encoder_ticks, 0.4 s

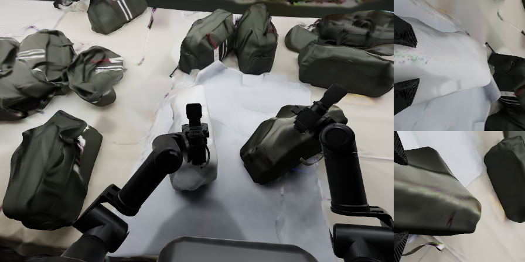R joints -36 -25 13 -85 -82 40 -81, 613 -382 293, 48 -47 -74, -69 -72 0, 95. L joints -25 15 -32 -106 72 45 76, 553 92 271, 73 12 -67, 18 -98 2, 43. Camera 143 36 957, 49 6 -87, 11 -99 0
1639,1765,2197,1083,1115,2499,1122,95,1762,2223,1686,836,2864,2558,2914,43

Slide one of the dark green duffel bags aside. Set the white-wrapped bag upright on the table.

1639,1765,2197,1083,1115,2499,1121,94,1762,2223,1686,840,2865,2562,2917,8
